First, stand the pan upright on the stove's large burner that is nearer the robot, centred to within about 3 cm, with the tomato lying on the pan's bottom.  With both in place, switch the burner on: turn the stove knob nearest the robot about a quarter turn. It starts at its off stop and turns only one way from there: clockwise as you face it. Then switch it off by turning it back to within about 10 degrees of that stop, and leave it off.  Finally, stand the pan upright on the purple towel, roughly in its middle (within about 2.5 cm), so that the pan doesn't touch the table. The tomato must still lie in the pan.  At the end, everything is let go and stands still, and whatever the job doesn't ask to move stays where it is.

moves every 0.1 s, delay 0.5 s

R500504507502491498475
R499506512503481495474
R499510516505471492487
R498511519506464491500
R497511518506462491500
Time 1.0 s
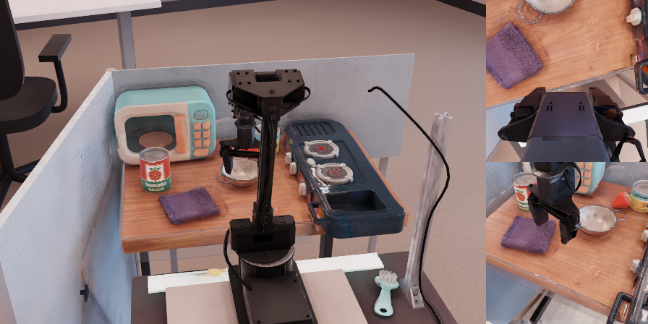C530 R497646493499600504401499513052

R496511517506462491500
R497511516506463490500
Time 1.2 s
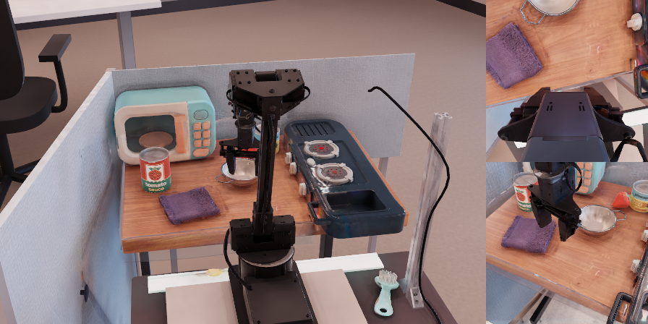C530 R498648495502600506400502503028

R496511514506463490500
R496512514506462491500
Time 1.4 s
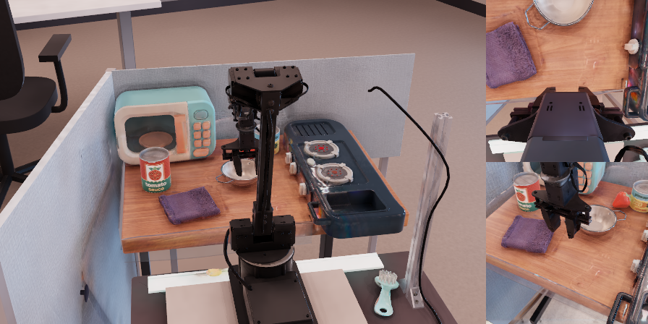C530 R499650499506599512403509478027

R496513513505462491500
R497515512505464490500
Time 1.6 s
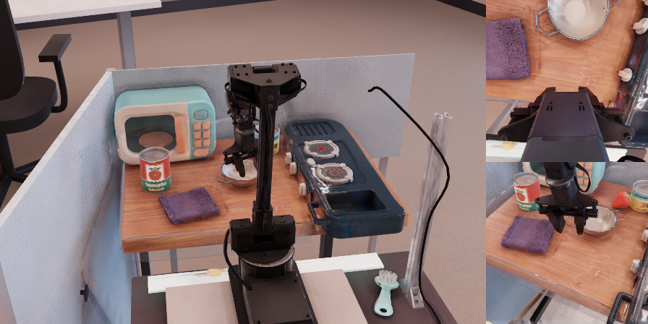C530 R500652504508597522417519448027

R497517513505464490500
R499518510503470492500
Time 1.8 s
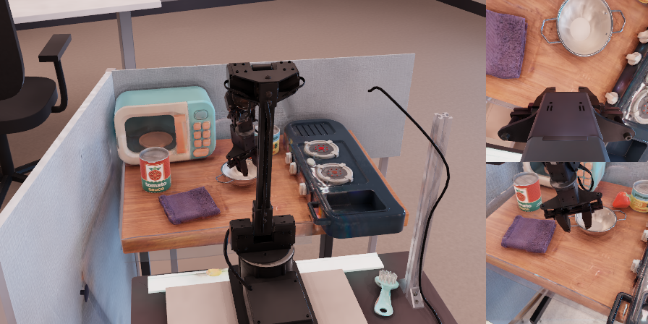C530 R500653507508595529430526433027

R500517508502477495500
R499513504501486497500
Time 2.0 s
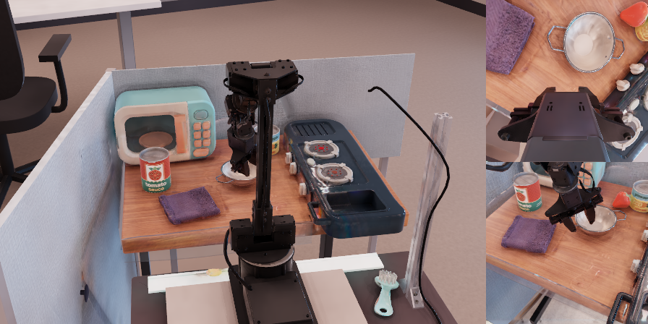C530 R499656511505592538463537415027

R499510501500493498500
R498505499500496499500
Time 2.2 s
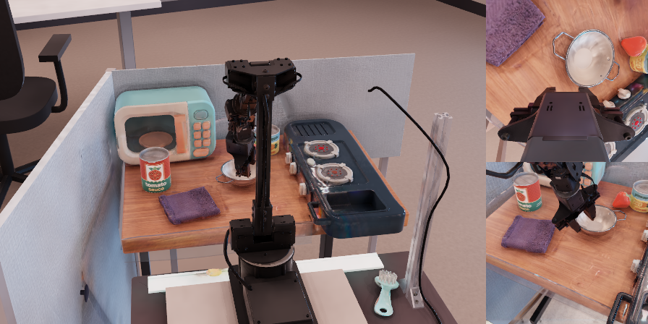C530 R499659514501590543489543410027

R498503498
R497501498
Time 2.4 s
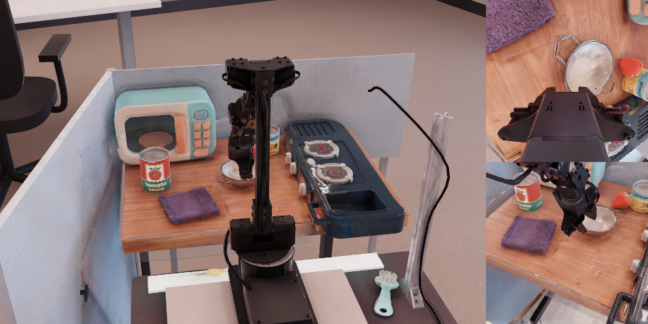C530 R499662516498589545504545411027

R497501498
R497501498
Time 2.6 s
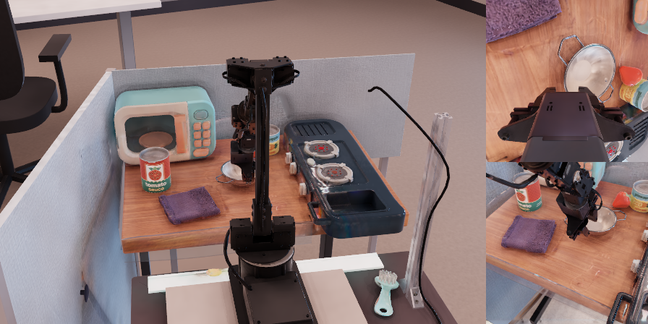C530 R499663517497589545508545411027

R497501498
R498500499
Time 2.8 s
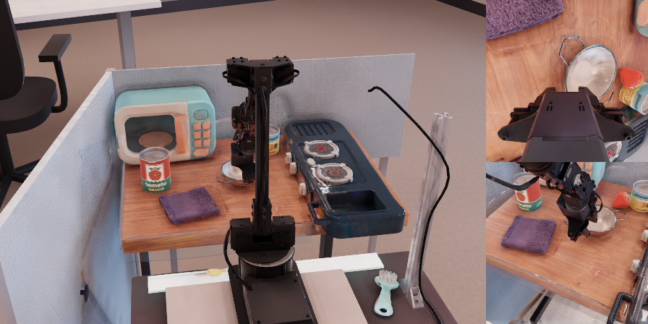C530 R499664517497589545508545411027

R498500499
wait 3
R497506505
R494512509
R496515510
R496514510
R497510507
R497507505
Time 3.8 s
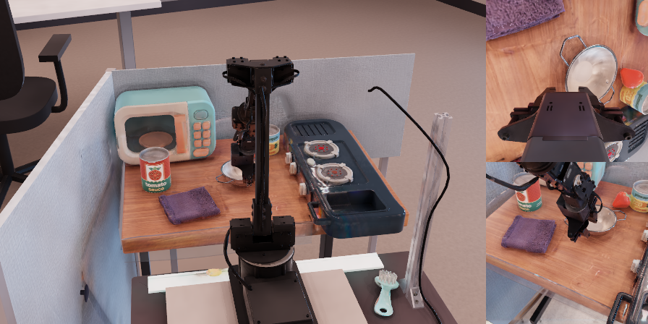C530 R499666517497590544507544410027

R497503504500499500474
R497501503500499500474
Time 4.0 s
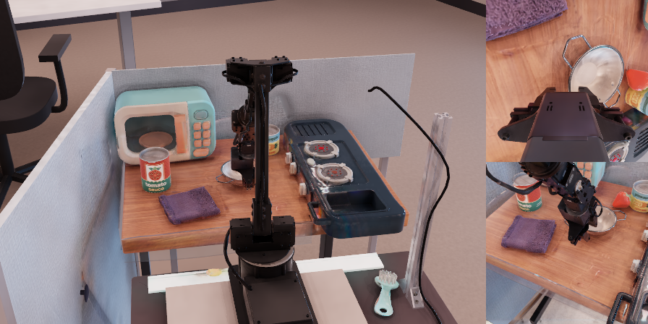C530 R499668518498590544507544410027

R498500502501499500488
R499500501500500500495
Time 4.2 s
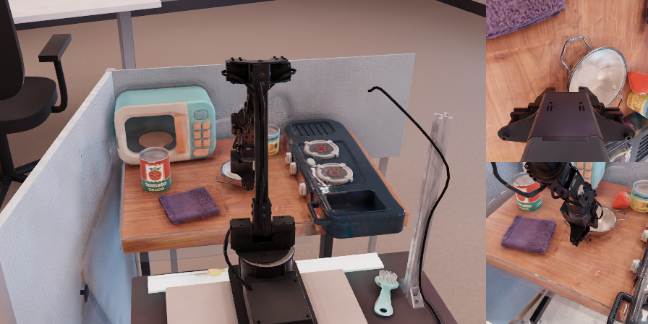C530 R499671519498590543507543410027

R498499501500500500495
R498500501501499500495
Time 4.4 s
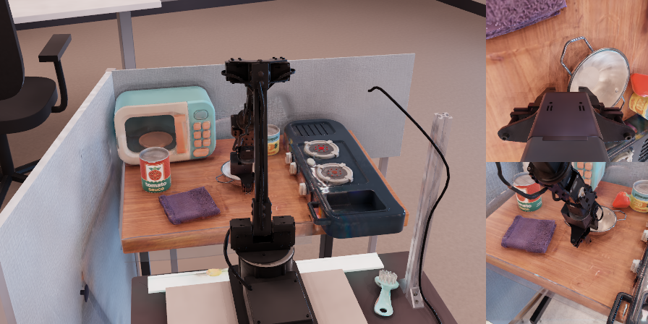C530 R499671520498590543507543410012

hold
R500489500
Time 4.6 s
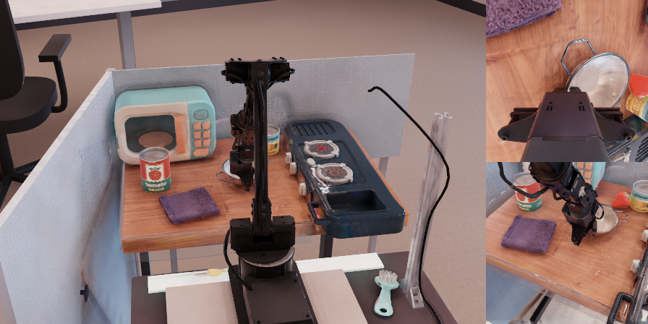C530 R499671521497590544507544411006

R501478499
R517466497500505500495
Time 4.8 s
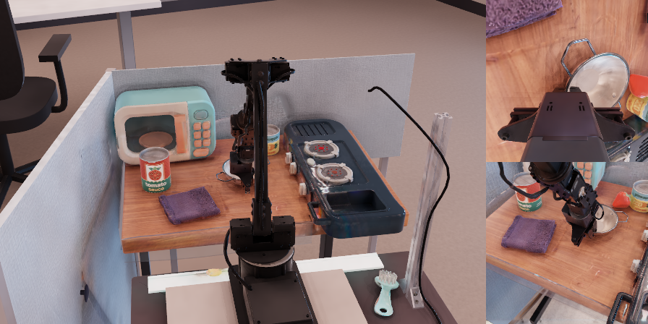C530 R499671521497590544507544411006

R532454499503511500495
R547455498505517500495
R558461496505520500495
R563470492503522499495
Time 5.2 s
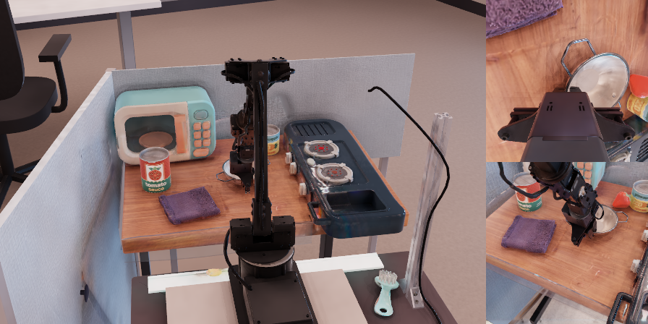C530 R499668519498591541508541409006

R566475492503523499495
R564487491503523499495
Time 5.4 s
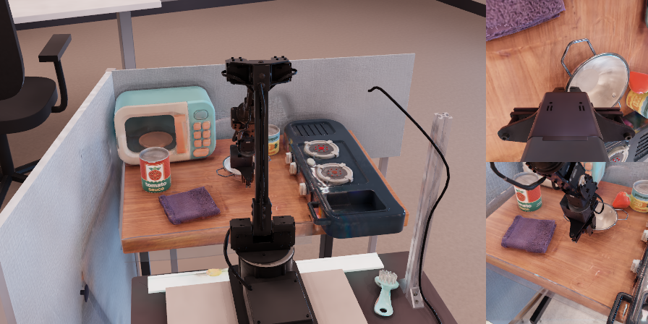C530 R502663518499592540504540408006

R564496490503523499495
R548507491502516499495
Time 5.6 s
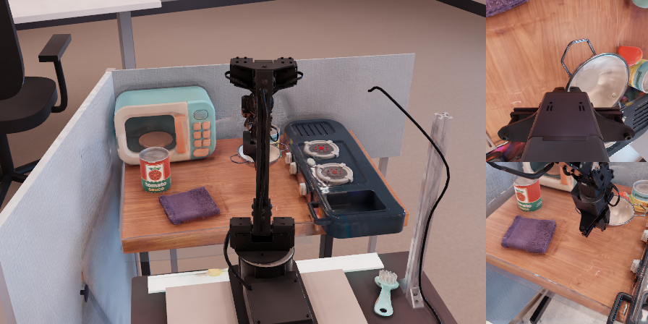C530 R515655516506591541489541410006

R535515493501511499495
R519515495500506500495
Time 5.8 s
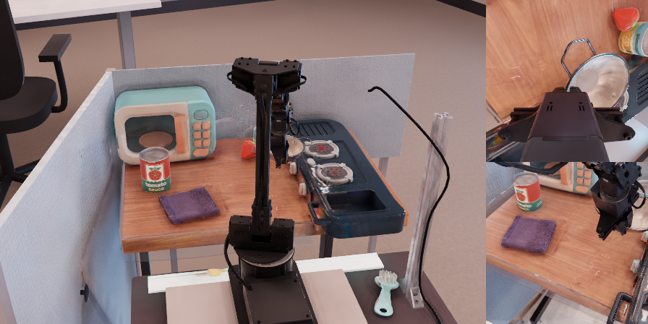C530 R523652515510591540479541411006

R510511497500503500495
R506504499
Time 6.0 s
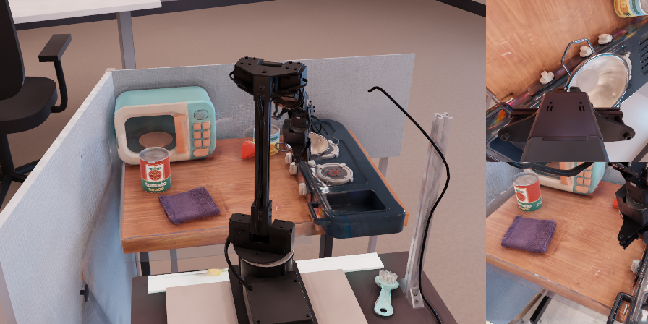C530 R534651513516590540467543416006

R504502498
R504500498
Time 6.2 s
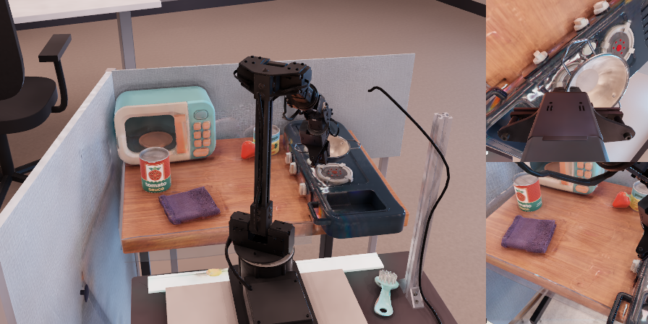C530 R541653512520590539461544419006

R505499499
R504499499
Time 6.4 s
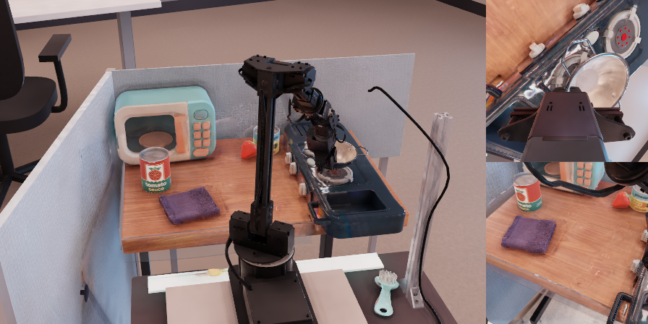C530 R543655512521590538460543420006

R504499499
R503499500
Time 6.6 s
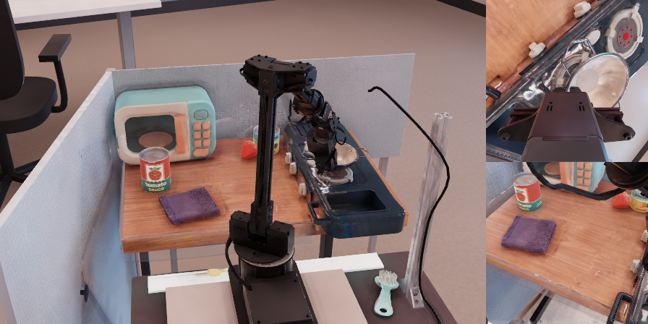C530 R543656512521590538459543419006

hold
hold
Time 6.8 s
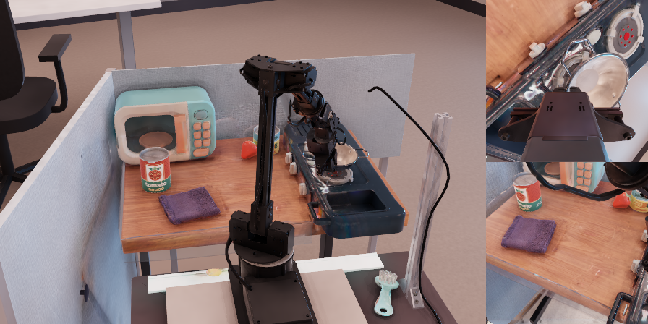C530 R543656511521590538460543419006

hold
R501505501
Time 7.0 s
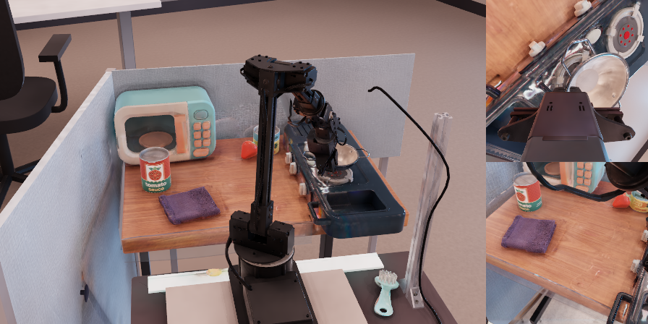C530 R543656511521590538460544420006

R502512502
R501512501
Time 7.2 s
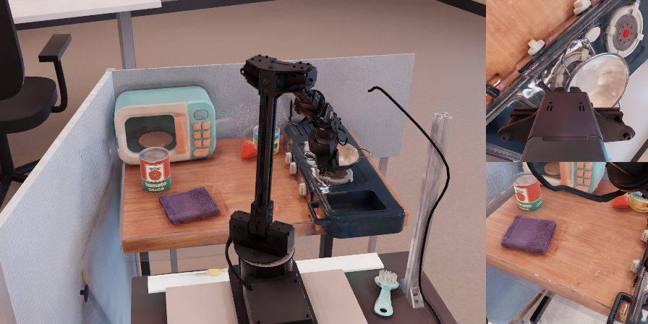C530 R544656511521590539460544420006

R500509500
R500505500500501500516
R499504499500501501516
R499502499500500501511
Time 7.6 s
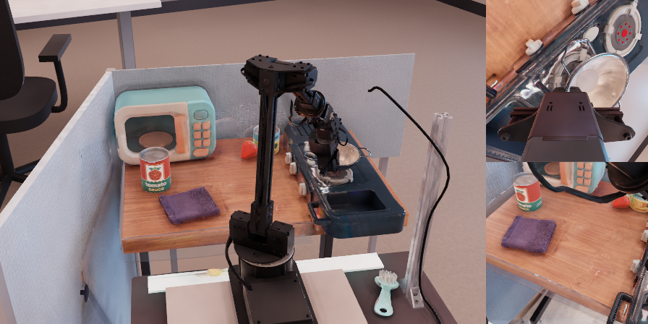C530 R544658512522589539460545420006

R499502498
hold
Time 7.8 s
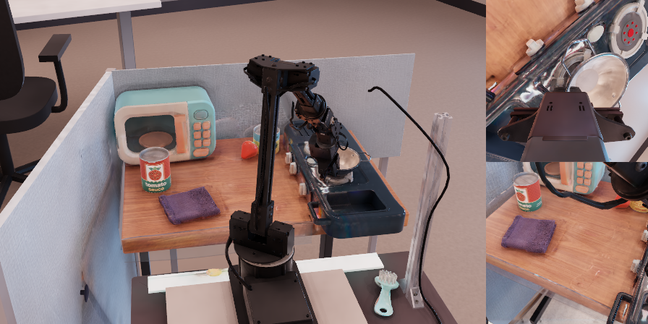C530 R544659512522589539460545420008

hold
hold
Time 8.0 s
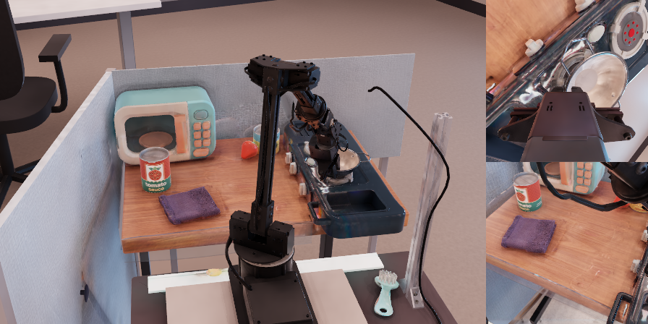C530 R544659512522589540460545420020

hold
R497490496499501500513
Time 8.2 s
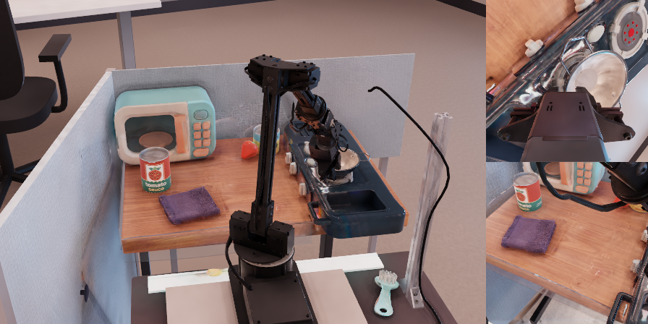C530 R544660512522589540460545420021

R494480491499500500513
R489470493500496499507
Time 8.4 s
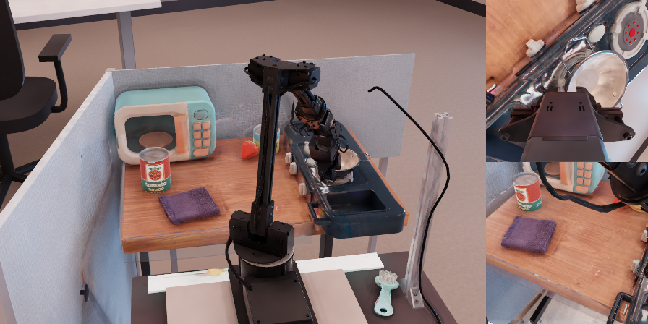C530 R544660512522589540460545420021

R485463497500492499500
R473467514498481498518
R462471530497473498518
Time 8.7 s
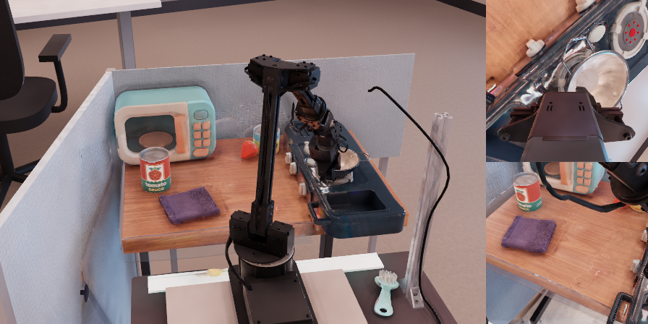C530 R544660512521590539459544420027

R454482542494468498509
R453493547492466498500
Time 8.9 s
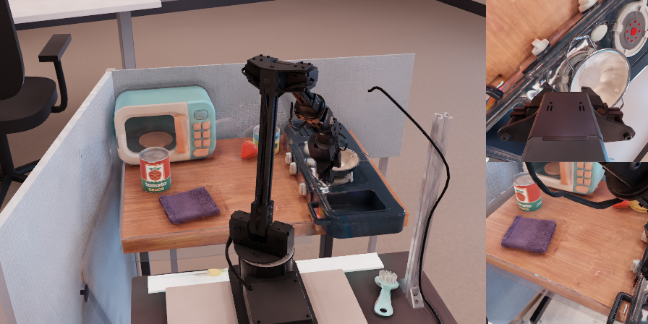C530 R542654508520591536459542419034

R453505549491467498500
R454511549490469497500
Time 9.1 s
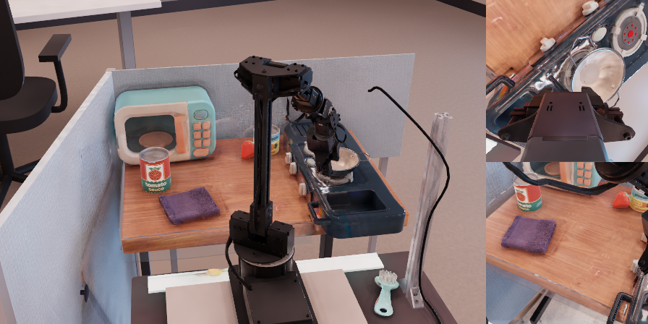C530 R538648511516592536471539413047

R455515548490470496500
R456518548491471496500
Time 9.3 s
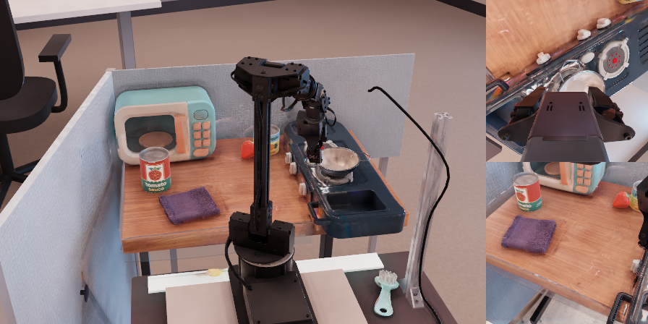C530 R530643520510593536492536407051

R459522545491474496500
R461526543492477496500
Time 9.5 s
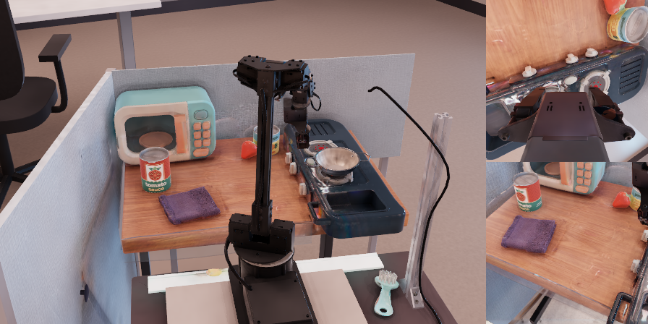C530 R523644530504595531514530406051

R470529531494483497500
R478531520496488497500
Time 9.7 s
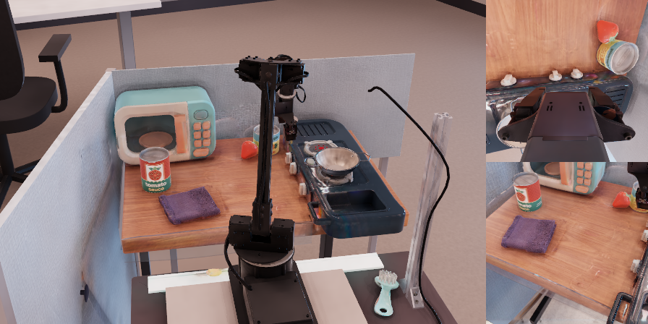C530 R516646540501597526533524409051

R488523510497493497500
R493514504498496498500
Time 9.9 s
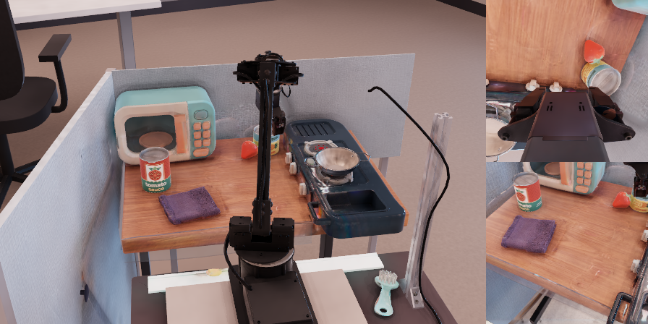C530 R509649550499598520549518415051

R495505501499497499500
R496500501
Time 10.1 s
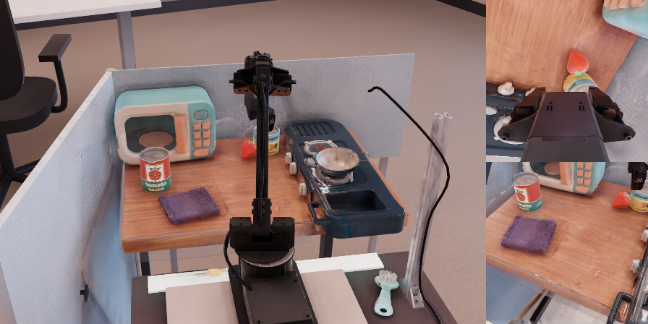C530 R504655556498599517557515419051

R497499500
R496499500
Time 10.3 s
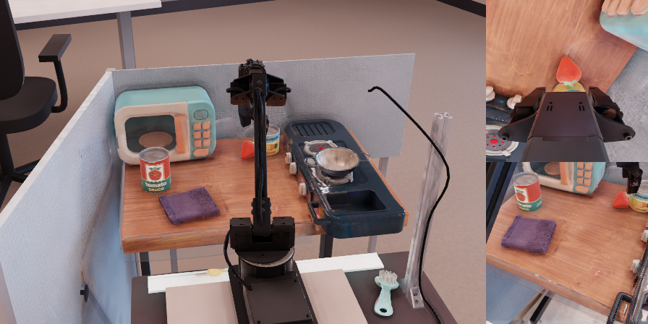C530 R503660557499599515560512421051

R496499500
R496499499
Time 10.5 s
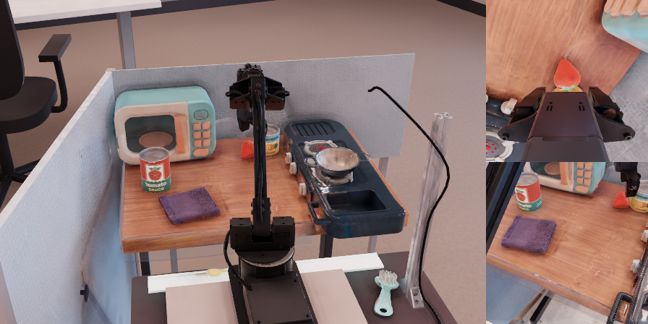C530 R503661558499599514560512421051

R497499499
hold
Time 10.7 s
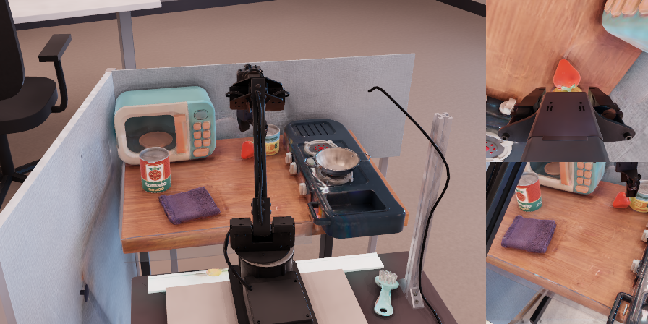C530 R503660558499599515561512421051

hold
hold
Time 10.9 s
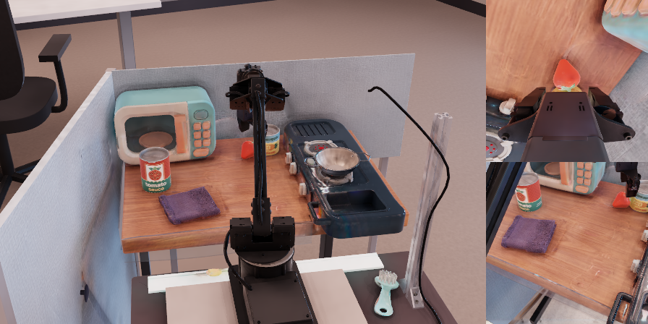C530 R503660558499599515561512421051

hold
R500508501
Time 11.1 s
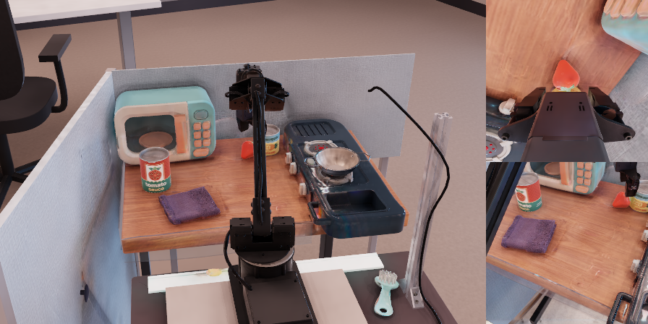C530 R502660558499599514561512422051

R501516503
R501520503
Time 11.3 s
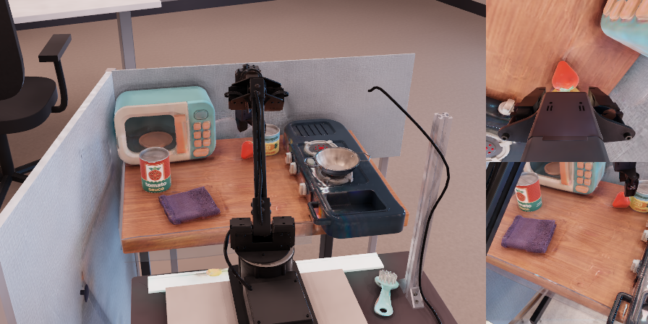C530 R502661558500599514562511422051

R501523502
R502521502
R502519502
R503514502
R502510501
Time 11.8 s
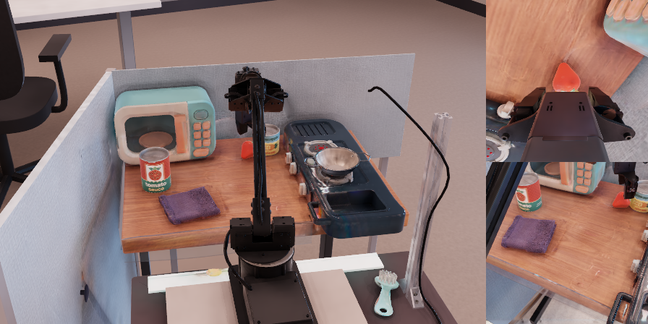C530 R502664558500599513562511422051

R502506501500501500474
R502504501500501500474
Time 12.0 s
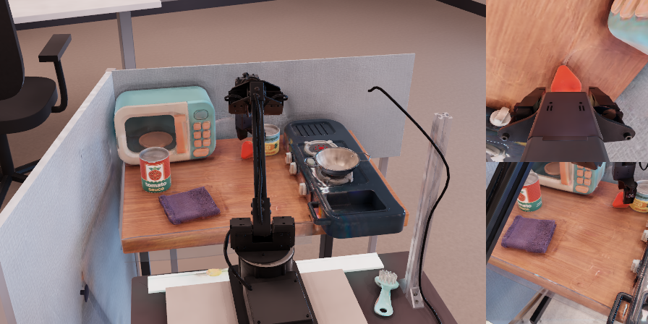C530 R502668559500599514562511422051

R502502501500501500485
R502503500500501500486
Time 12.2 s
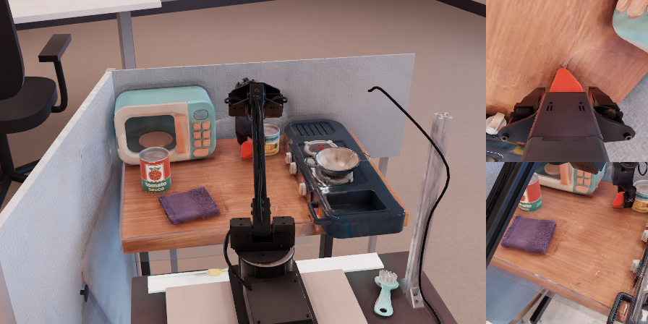C530 R502671559500599513562510423051

R503503501500501500487
R502503500500501500487
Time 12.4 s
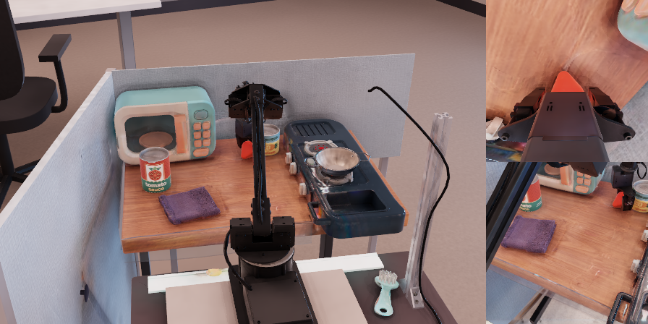C530 R502672559500599512562510423040

R502503500
R501502500
